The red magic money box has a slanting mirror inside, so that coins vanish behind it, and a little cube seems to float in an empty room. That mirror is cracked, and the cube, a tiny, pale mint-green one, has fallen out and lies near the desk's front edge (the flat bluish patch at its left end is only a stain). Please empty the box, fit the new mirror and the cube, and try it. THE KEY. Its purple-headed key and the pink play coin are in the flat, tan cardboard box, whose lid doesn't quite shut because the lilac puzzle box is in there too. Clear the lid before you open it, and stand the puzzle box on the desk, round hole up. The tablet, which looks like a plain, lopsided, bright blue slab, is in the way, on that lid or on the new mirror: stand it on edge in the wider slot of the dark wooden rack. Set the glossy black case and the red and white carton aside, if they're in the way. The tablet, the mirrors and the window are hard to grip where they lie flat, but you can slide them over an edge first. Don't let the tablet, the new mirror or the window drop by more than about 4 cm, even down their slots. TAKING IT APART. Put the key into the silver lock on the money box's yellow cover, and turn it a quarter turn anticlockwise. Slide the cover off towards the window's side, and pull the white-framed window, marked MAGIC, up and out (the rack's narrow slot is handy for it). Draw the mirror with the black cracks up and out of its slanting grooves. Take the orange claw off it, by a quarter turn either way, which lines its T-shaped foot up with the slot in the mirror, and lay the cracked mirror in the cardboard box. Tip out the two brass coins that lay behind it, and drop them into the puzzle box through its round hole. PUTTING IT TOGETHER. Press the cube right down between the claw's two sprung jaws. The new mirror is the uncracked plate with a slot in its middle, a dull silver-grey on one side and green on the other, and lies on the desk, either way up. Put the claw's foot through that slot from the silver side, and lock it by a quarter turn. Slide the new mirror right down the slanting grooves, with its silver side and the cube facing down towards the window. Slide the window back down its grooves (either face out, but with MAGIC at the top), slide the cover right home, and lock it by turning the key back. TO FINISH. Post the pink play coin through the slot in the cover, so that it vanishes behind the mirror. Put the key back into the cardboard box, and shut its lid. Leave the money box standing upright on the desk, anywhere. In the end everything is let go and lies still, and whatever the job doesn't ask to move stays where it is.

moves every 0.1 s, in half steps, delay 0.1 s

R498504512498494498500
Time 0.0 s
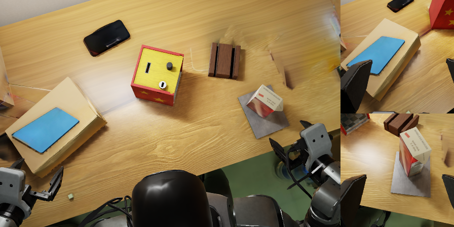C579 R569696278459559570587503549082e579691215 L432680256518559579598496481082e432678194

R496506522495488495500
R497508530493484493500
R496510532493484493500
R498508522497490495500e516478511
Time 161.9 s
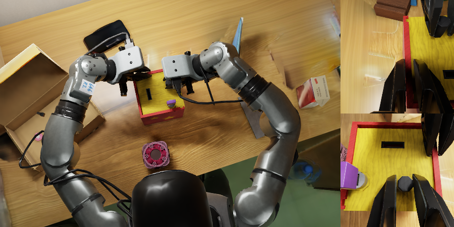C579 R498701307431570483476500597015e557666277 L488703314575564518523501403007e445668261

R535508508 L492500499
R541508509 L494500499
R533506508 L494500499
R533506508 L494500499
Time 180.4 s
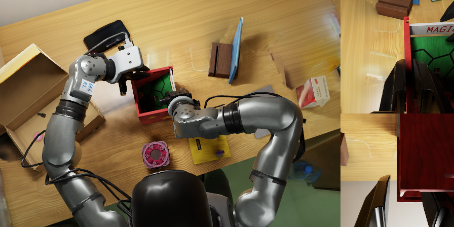C579 R503710304487580559403500477028e552655278 L487704315575564519523502403007e446669261

R500500500500500500472 L499512496
R500502500500500500487 L499512496
R500502500 L499512496
L499512496
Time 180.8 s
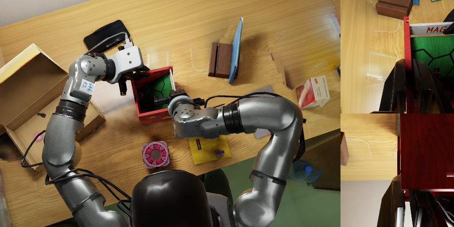C579 R503710304487579559403500478004e552655278 L487704315575564519523502403007e446669261

L499512496
R500478500 L498512498
R502456500 L499512496
R500436500 L499512496
R498432498 L501512496
R498432498 L499512496
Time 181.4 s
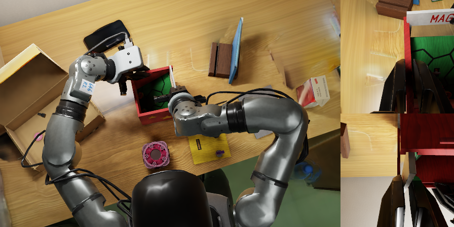C579 R503701304486579559403500477004e554650276 L487704315575564519523502403007e446669261

R498434498 L499512496
R498434498 L501512496
R498434498 L499512496
R498432500 L499512496
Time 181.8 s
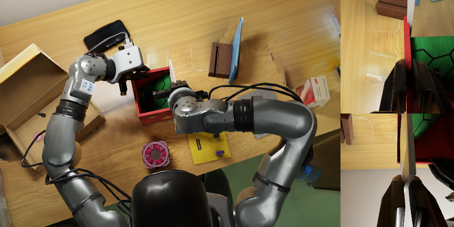C579 R503690304487580559403501477004e555644274 L487704315575564519523502403007e446669261

R500432500 L498512498
R500432500 L498512498
R500432500 L498512498
R505444505e500468478 L499512496
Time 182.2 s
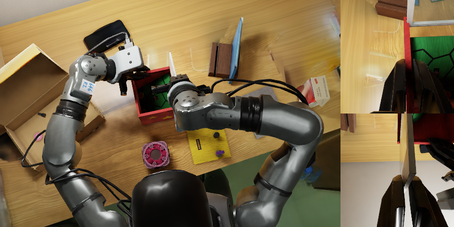C579 R503678304487579559403501476004e555639271 L488704315575564519523502403007e446669261

R510454512500504502497e504472480 L499512496
R521476520500508502497 L499512496
R522490522498508502497 L498512498
R524494527500508502497 L498512498
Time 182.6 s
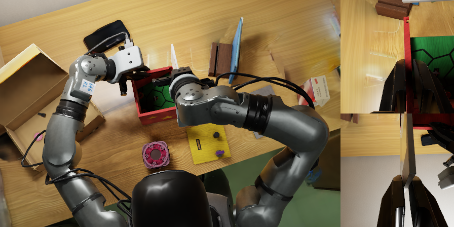C579 R505673306488579560402501478004e555635268 L488704315575564519523502403007e446669261

R525500529500508502497 L498512498
R524504527502508500497 L499512496
R524506527502510500497 L499512496
R524508527502510500497 L499512496
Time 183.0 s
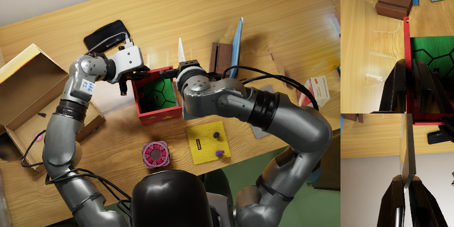C579 R508673310490579560402501482004e557636268 L488704315575564519523501403007e446669261

R526510527502510502497 L498512498
R526510527502508500497 L496512497
R526510527502508500497e507500497 L496512497
R525510529502510500497 L499512496
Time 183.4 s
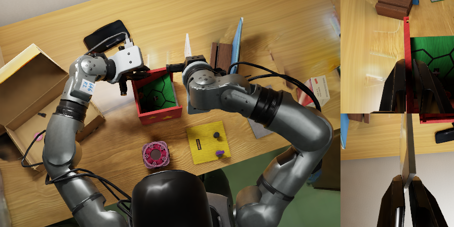C579 R512676313492579560401501486004e558638269 L488704315575564519523501403007e446669261

R524508527502510500497 L499512496
R522508526502508502497 L499512496
R524512525502508502497 L498512498
R526514525502510500497 L498512498
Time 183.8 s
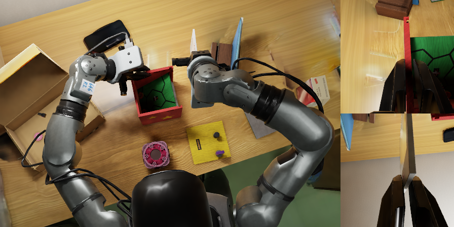C579 R516679317495579560400500491004e559638269 L488704315575564519523501403007e446669261

R526514525502510500497 L498512498
R524512527504510501497 L499512496
R524512527504508501497 L499512496
R522508524504508501497 L499512496
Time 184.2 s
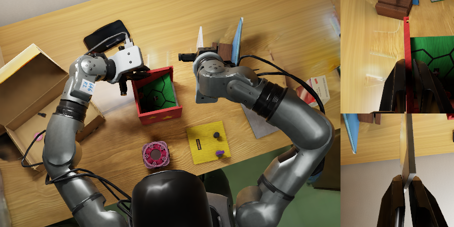C579 R519682320497579561400501494004e560640269 L488704315575564519523501403007e446669261

R524510525502508500497 L498512498
R524512523502510500497 L498512498
R526514523502510500497 L499512496
R524514523502510500497 L499512496
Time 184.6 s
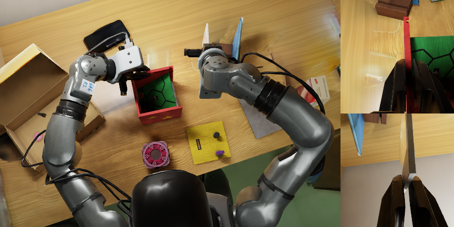C579 R522685323500579561400501498004e560641270 L488704315575564519523501403007e446669261

R526512525504510501497 L499512496
R526512525504510501497 L496512497
R522510522504508501497 L496512497
R522510522502508500497 L498512498
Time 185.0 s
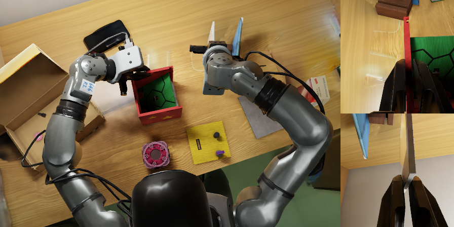C579 R526688326503579561400501503004e561643271 L488704315575564519523502403007e446669261

R522512522502508500497 L499512496
R522512522502508500497 L499512496
R523510520502506500497 L499512496
R519508518504506501497 L498512498
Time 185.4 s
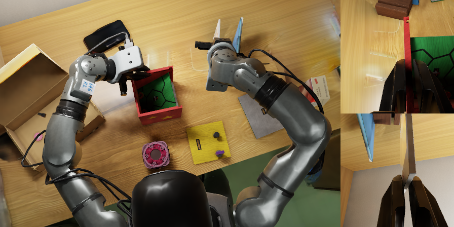C579 R530691330505579561400501507004e561645272 L488704315575564519523502403007e446669261

R520508516504506501497 L498512498
R518508515504506501497 L498512498
R518504515502506500497 L499512496
R516502515502506500497 L499512496
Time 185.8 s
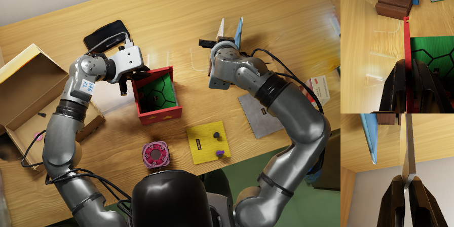C579 R532694331506579561400501509004e561646272 L488704315575564519523501403007e446669261

R512502512 L499512496
R508506510 L498512498
R507506507 L498512498
R505506505 L499512496
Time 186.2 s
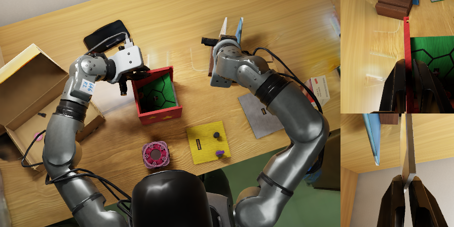C579 R533695333507579560401501511004e561647272 L488704315575564519523501403007e446669261

R505504505 L499512496
R503504505 L499512496
R503504505 L496512497
R501504504 L498512498
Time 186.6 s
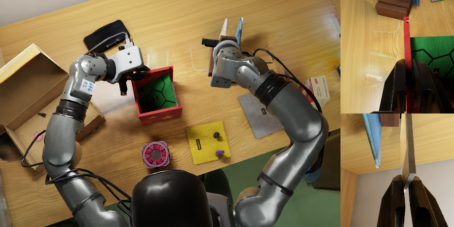C579 R534697333507579560401501511004e561648273 L488704315575564519523501403007e446669261

R502504502 L496512497
R502504502 L499512496
R501504504 L499512496
R503504505 L499512496
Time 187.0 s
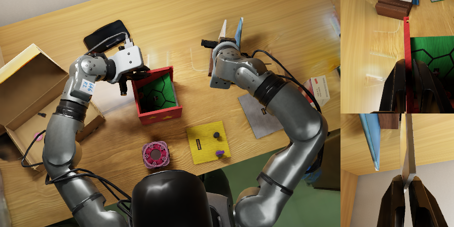C579 R533698333507579560401501511004e561648273 L488704315575564519523501403007e446669261

R503504505 L498512498
R503504505 L498512498
R503502505 L498512498
R501500504 L499512496
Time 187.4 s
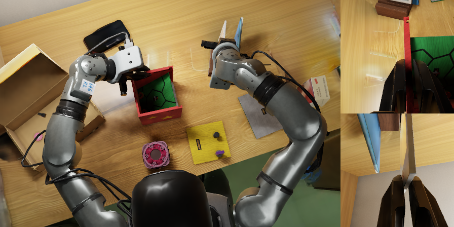C579 R533700333507579560401501511004e561649273 L488704315575564519523501403007e446669261

R504496503 L499512496
R504496503 L499512496
R504496503 L498512498
R503496505 L498512498
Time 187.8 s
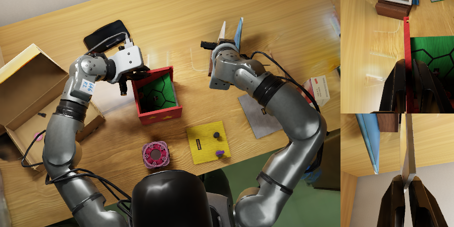C579 R533700333507579560401501510004e561649273 L488704315575564519523501403007e446669261

R503496505 L498512498
R505494505 L499512496
R505494505 L499512496
R503496505 L499512496
R503494505 L499512496
R503496505 L498512498
R505496505 L498512498
R503494505 L496512497
R505494505 L499512496
R505494505 L499512496
R503494505 L499512496
R503494505 L498512498
R503494505 L498512498
R503494505 L499512496
R504494503 L499512496
R504496503 L499512496
R502496502 L498512498
R502496502 L498512498
R502496502 L496512497
R502496502 L499512496
R502500502 L499512496
R502502502 L499512496
R502506502 L498512498
R502508500 L498512498
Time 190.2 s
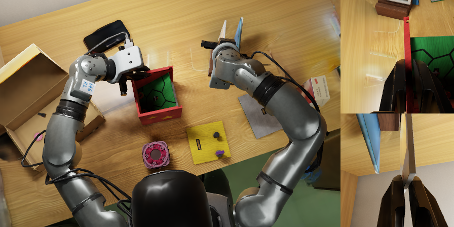C579 R534700333507579561401500511004e561649273 L488704315575564519523501403007e446669261

R500508500 L499512496
R500508500 L499512496
R502508502 L499512496
R500508502 L498512498
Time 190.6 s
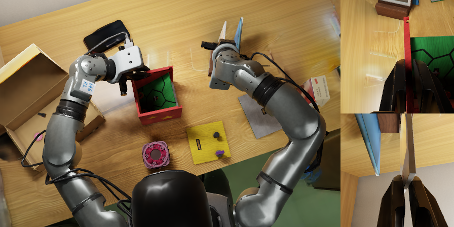C579 R534702333507579561401500511004e561650274 L488704315575564519523501403007e446669261

R500508502 L498512498
R502508502 L496512497
R502508502 L499512496
R502508502 L499512496
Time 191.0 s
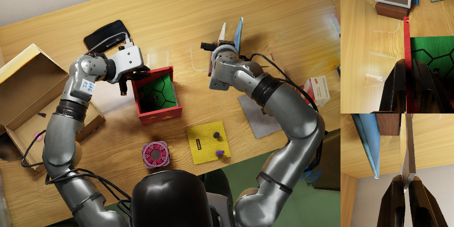C579 R534703333507579561401500511004e561651274 L488704315575564519523501403007e446669261

R502508500 L499512496
R502508500 L498512498
R500508500 L498512498
R500508502 L496512497
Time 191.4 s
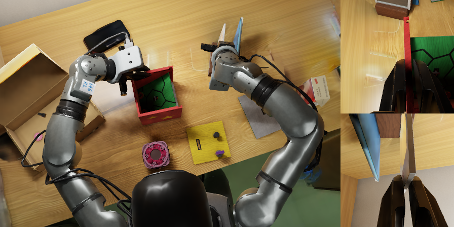C579 R534705333507579561401500511004e561651274 L488704315575564519523501403007e446669261

R500508502 L499512496
R500508502 L499512496
R502508502 L499512496
R502508502 L498512498
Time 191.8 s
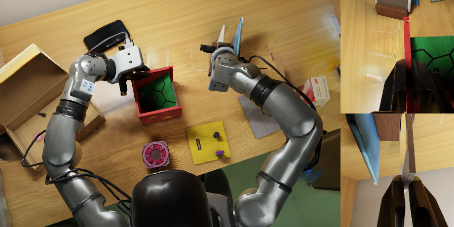C579 R533707333507579561401500511004e560652274 L488704315575564519523501403007e446669261

R502506502 L498512498
R502506502 L499512496
R502508502 L499512496
R502508502 L498512498
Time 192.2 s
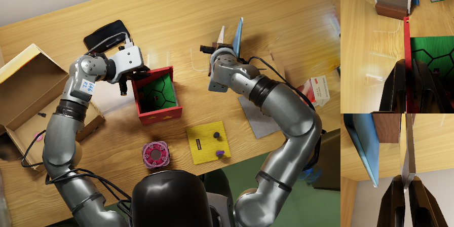C579 R533708333507579561401500511004e560653275 L488704315575564519523501403007e446669261

R502508502 L498512498
R502506502 L499512496
R502508502 L499512496
R502508502 L499512496
